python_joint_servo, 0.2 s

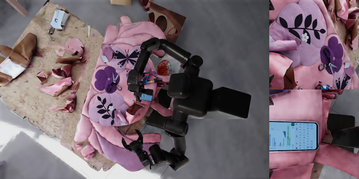R joints 84 -163 -77 -102 -10 -13 81, 279 44 175, -25 -3 -97, -8 100 -1, 103. L joints 28 34 68 -152 16 70 -83, 289 373 311, 61 -47 -64, -63 -78 -2, 103. Camera 275 256 1536, 6 -17 -98, -95 -31 0
right.servo_j([1.473, -2.840, -1.349, -1.773, -0.180, -0.226, 1.416])
right.gripper.move(0.103)
left.servo_j([0.491, 0.595, 1.189, -2.661, 0.285, 1.223, -1.451])
left.gripper.move(0.103)

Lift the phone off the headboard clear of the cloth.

right.servo_j([1.520, -2.849, -1.305, -1.770, -0.127, -0.207, 1.374])
right.gripper.move(0.091)
